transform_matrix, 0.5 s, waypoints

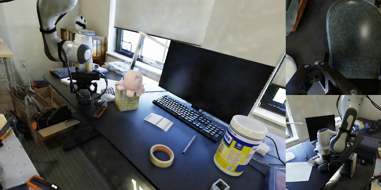R 474 260 29, -2 -3 -100, -87 50 0, 70. Camera 56 -452 466, 73 54 -42, 64 -75 16
matrix: -0.500 -0.866 -0.021 0.474 -0.866 0.500 -0.026 0.260 0.033 0.005 -0.999 0.029; gripper: 0.070

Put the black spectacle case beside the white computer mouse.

matrix: -0.468 -0.884 -0.003 0.488 -0.884 0.468 0.000 0.270 0.001 0.003 -1.000 0.009; gripper: 0.030
